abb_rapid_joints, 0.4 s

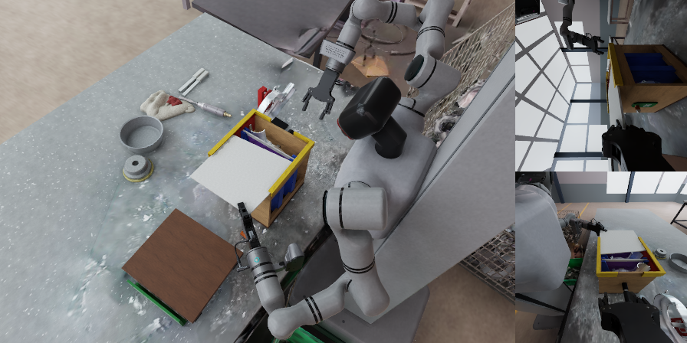R joints 25 47 -99 -105 -54 -74 122, 258 -156 272, 3 64 -77, 100 -4 0, 59. L joints 29 -124 53 90 67 95 6, 263 241 232, 79 -61 0, 0 0 -100, 5. Camera -27 595 1090, 31 -46 -83, -83 -56 0
T_ROB_R: MoveAbsJ [24.7,46.8,-99.1,-105.4,-54.2,-74.5,121.8], vmax, fine, tool0;
T_ROB_R: g_MoveTo 58.8;
T_ROB_L: MoveAbsJ [29.0,-123.5,52.7,90.1,66.7,95.1,6.1], vmax, fine, tool0;
T_ROB_L: g_MoveTo 5.0;

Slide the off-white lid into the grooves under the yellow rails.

T_ROB_R: g_MoveTo 59.7;
T_ROB_L: MoveAbsJ [35.2,-128.2,60.0,97.1,67.8,91.5,7.1], vmax, fine, tool0;
T_ROB_L: g_MoveTo 0.0;
